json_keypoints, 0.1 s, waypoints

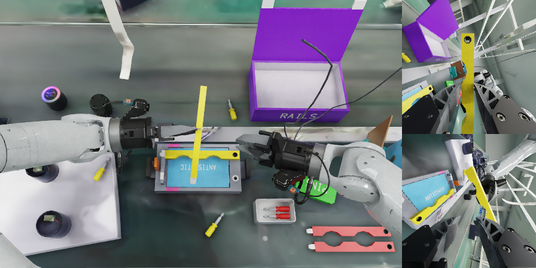R 350 -98 199, 34 88 -33, 17 29 94, 34. L 369 13 217, 9 -100 -2, -37 -5 93, 24. Camera 96 -2 859, 38 0 -92, 1 -100 1
{"right": {"points": [309.2, -203.6, 238.8, 345.5, -105.8, 173.5, 354.8, -90.3, 224.4]}, "left": {"points": [358.5, 132.7, 218.8, 361.3, 12.2, 236.9, 377.5, 14.3, 196.5]}}

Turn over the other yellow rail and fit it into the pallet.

{"right": {"points": [299.0, -211.2, 274.8, 329.6, -133.0, 185.0, 358.0, -114.7, 226.7]}, "left": {"points": [352.4, 119.0, 231.3, 347.0, -1.9, 228.8, 360.9, 2.1, 201.2]}}
